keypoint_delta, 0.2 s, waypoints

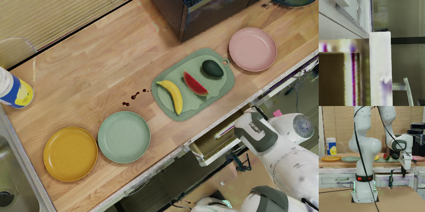R 379 1056 161, -9 99 10, 54 13 -83, 35. Camera 991, 0 97 25, 100 0 0

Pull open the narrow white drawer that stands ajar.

R504499488503500499499500508
